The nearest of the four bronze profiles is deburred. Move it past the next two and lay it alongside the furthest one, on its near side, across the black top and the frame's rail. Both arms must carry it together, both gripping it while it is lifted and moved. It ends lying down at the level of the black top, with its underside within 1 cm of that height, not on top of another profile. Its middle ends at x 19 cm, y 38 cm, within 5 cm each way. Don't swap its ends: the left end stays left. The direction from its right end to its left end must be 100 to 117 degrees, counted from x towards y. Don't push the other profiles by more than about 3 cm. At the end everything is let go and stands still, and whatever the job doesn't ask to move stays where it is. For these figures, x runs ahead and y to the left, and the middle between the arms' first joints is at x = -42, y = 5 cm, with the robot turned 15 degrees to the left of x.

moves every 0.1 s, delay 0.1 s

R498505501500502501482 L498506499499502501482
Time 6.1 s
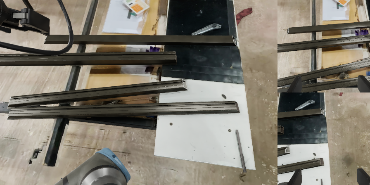C563 R589586310508589545599499484088 L432579329503587548599503489088

R495510502499504501482 L496511498499504501482
R490523505498508502483 L490526496498508502483
R486531507497511503500 L486535495497512503500
R480546509496517505500 L481551493495517505500
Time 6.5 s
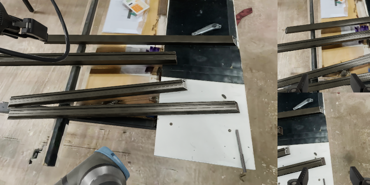C563 R587591311510590543597500477069 L430585328505588546598504482069

R477552510495520506500 L478557492494520506500
R476559511495523506500 L476564491494523506500
R477559511494523507500 L477564491493524506500
R477559510494524507500 L478565491493525507500
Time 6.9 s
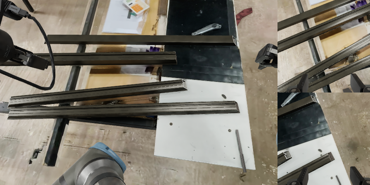C563 R579610315513593535588505453070 L423606325509592538590509457069

R478559510494525507500 L479565492493525507500
R479558509494525507500 L480563492493526507500
R481557508494526508500 L481561493492526507500
R483553507494525508500 L484558493492526507500
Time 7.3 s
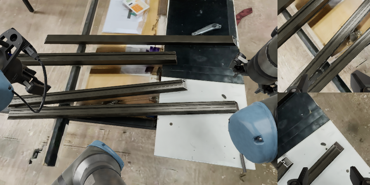C563 R571631318513596523569508428070 L415629323511596526570511430069

R485552506494526507500 L486556494492526507500
R488549505493525507500 L489553495493527507500
R490548504493526507500 L490550496493527507500
R492545503494526508500 L492547496493527507500
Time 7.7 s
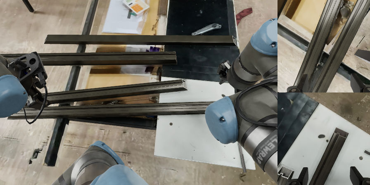C563 R566650320510599512542507409070 L410649321509599514542509410069

R493543502494526507500 L493544497492526507500
R496535501495522507500 L496537498493522507500
R497530501495519505500 L498531499494519506500
R499520500497513504500 L500520499497513504500
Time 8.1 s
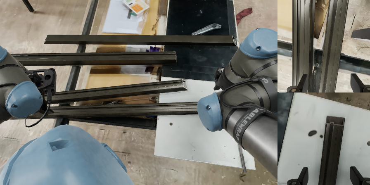C563 R564664321503600503512502401070 L408664320503600503512503401069

R499514500497509503500 L500514499497510502500
R500506499499504502500 L500506499499504501500
R500502500 L500503500
hold
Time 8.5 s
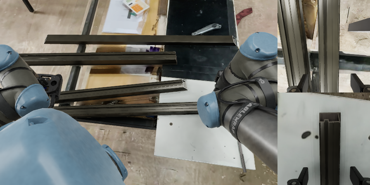C563 R564669321500600499501499400070 L408669319500600500501500400069

hold
hold
R500505500500500500490 L500505500500500500490
R500511498500500500490 L500511499500501500490
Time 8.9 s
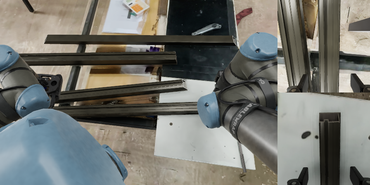C563 R564669321500600500501500400070 L408669319500600500501500400069

R500520497500500500491 L500520499500501500491
R500525497 L500525499
R500524498 L500524499
R500521498 L500520499
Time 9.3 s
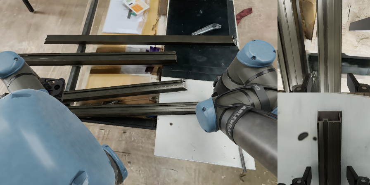C563 R564675320500600500501500400060 L408676319499600500500500400060

R500515499 L500514499
R500513499 L500512499
R500507500 L500507499
R500503499 L500503500
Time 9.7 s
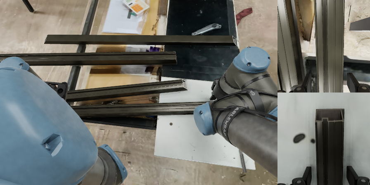C563 R564681320500600500501500400060 L408681319499600500500500400060

hold
hold
R500500500500501500460 L500500500500500499460
R500500500500501500460 L500500500500500499460
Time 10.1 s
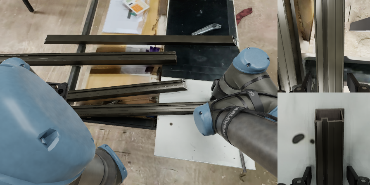C563 R564681320500600500501500400060 L408681319500600500500500400059

R500500500500500500460 L499500500500500500460
R500500500500500500460 L499500500500500500460
R500500500500500500460 L499500500500500500460
R500501500500500499460 L499500500500500500460
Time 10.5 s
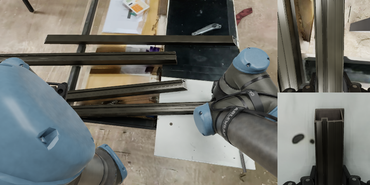C563 R564681320500600500501500400041 L408681319500600500500500400041

R500500500500500499460 L499500500500500500460
hold
hold
hold
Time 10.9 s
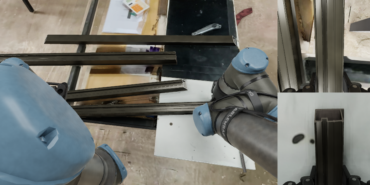C563 R564681320500600500501500400041 L408681319500600500500500400041

hold
R500495500 L500495500
R500490500 L500490500
R501479503 L500478503
R501471506 L500470507
R503466521 L502465523
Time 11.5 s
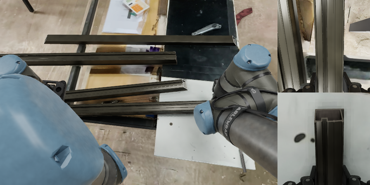C563 R564676320501600499501499400041 L408677319501600500500500400041

R504467532 L503466536
R506474546500501501490 L505473551500501501490
R507480550 L506480556
R508488554 L507488561
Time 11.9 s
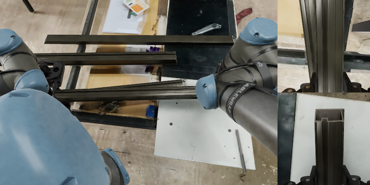C563 R565665333500600500500500400041 L409665333500600500500500400041

R507491555500501499490 L507491561500501500490
R507496555 L507494561
R508497555500502500490 L507496561500502500490
R508499555 L508498562
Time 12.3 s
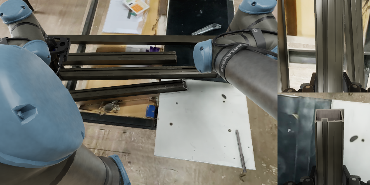C563 R568662352500600500499500400041 L412662355500600500499500400041

R508500555 L507500562
R508503556500501500490 L507502561500501500490
R508505555 L507504561
R507508553500502500490 L507507560500502500490
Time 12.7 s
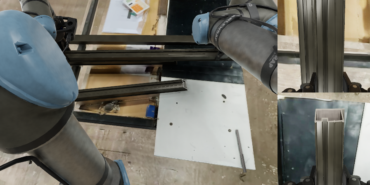C563 R570662373500600500497500400041 L415662378500600500497500400041

R507509551 L507509557
R506513542 L506512546
R506516534 L505515537
R503517518 L503516520
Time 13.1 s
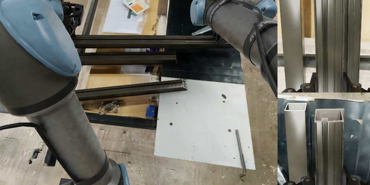C563 R573665390500600500496500400041 L417666397500600500495500400041

R502515510 L501514511
R501509502 L500508502
R501505501 L500504501
hold
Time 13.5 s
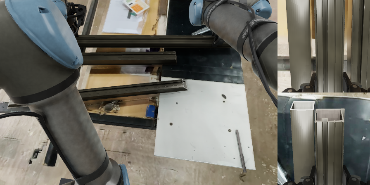C563 R573670393500600500496500400041 L417670401500600500495500400041

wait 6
R500504498 L500503498
R500506497 L500506497
R500511496 L500511496
R500512497 L499513497
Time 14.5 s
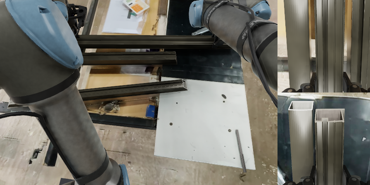C563 R573671393500600500496500400041 L418671400500600500496500400041

R499513496500501499490 L499514498500501500490
R499511496 L499513499
R499509497 L499511500
R499508499 L499510499
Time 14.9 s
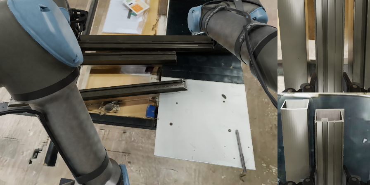C563 R573676392500600500495500400041 L418676400500600500495500400041

R499506500 L499508499
R500506500 L499507499
R500505500 L499506499
R500505500 L499505500
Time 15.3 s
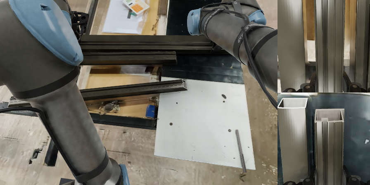C563 R573678391500600500495500400041 L418679400500600500495500400041

R500504500 L499505499
R500503500 L499504500
R500502500 L499502500
hold
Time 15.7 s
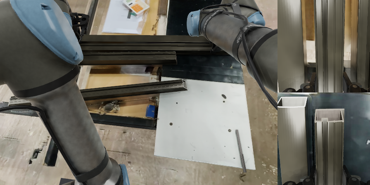C563 R573679392500600500495500400041 L418680400500600500495500400041

hold
hold
R500500499500500500514 L500500500499500499514
R500500499500500500507 L500500499499500499506
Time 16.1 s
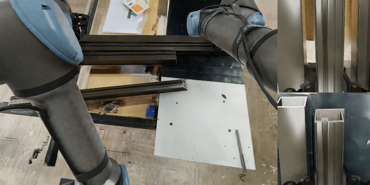C563 R573679392500600500495500400041 L418680400500600500495500400041

R500500500500500500507 L500500499500500499506
hold
hold
hold
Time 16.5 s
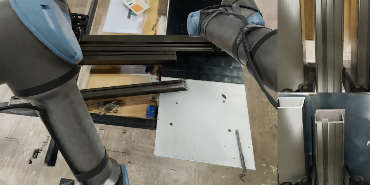C563 R574679391501600500495500400048 L417681400501600500495500400047

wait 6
R499495500 L500495500
R499490500 L500490500
R500478500 L500478501
R500468500 L499470501
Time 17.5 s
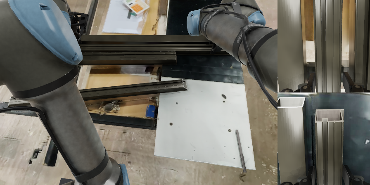C563 R573678391501600499495499400048 L418678399501600500495500400047

R500455499 L499457500
R500448497 L499450498
R500444492 L499445492
R499445486 L499446487
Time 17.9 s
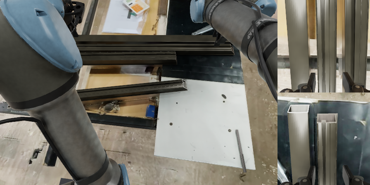C563 R573662390501600499495499400048 L417663399501600500495500400047

R499455481 L499456481
R499463479 L499465480
R499478482 L499479482
R499485486 L499486487
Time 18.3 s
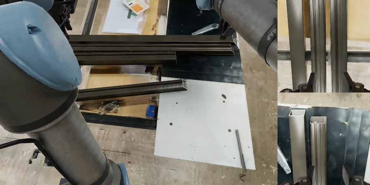C563 R573647384500600500495500400048 L417648392501600500495500400047

R499494493 L499495493
R500497496 L500498497
hold
hold
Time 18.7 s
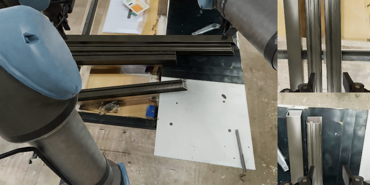C563 R573645382500600500495500400048 L417645390501600500495500400047

hold
hold
hold
hold
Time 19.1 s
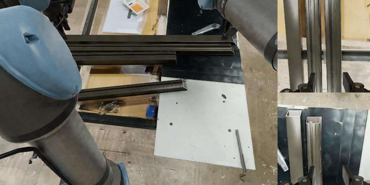C563 R573644381500600500495500400048 L417645390501600500495500400047

hold
hold
hold
hold
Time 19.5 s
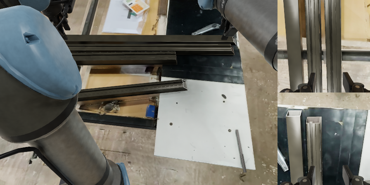C563 R573644381500600500495500400048 L417645390501600500495500400047

hold
hold
hold
hold
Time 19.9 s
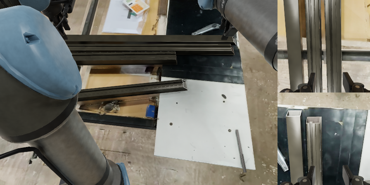C563 R573644381500600500495500400048 L417645390501600500495500400047

done
